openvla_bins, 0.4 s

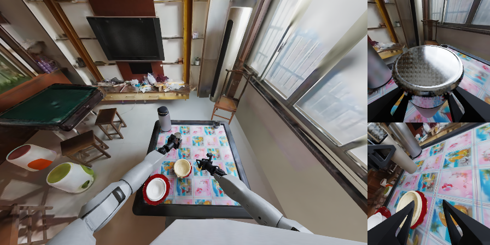R 139 322 878, -51 -19 84, 84 13 53, 61. L -49 148 938, 58 -41 71, 80 45 -39, 66. Base. Camera 1010, 0 -66 -75

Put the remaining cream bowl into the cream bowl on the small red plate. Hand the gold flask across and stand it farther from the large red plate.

145 111 134 161 126 107 203 170 135 125 126 147 152 70 128 128 128
